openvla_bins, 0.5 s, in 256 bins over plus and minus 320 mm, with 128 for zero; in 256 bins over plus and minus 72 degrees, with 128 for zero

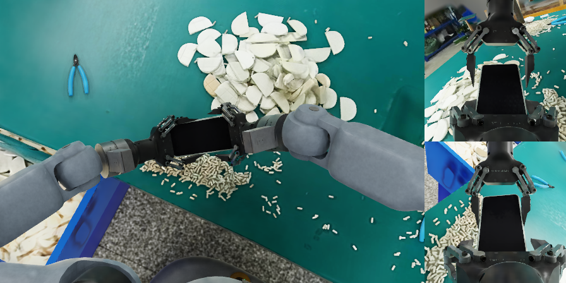R 0 -16 1103, -61 0 79, -17 -98 -13, 97. L -32 -11 1110, 82 -21 53, 17 98 13, 82. Camera 1179, 0 -29 -96

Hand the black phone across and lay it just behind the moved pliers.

145 132 110 128 128 128 255 106 114 137 123 127 105 102
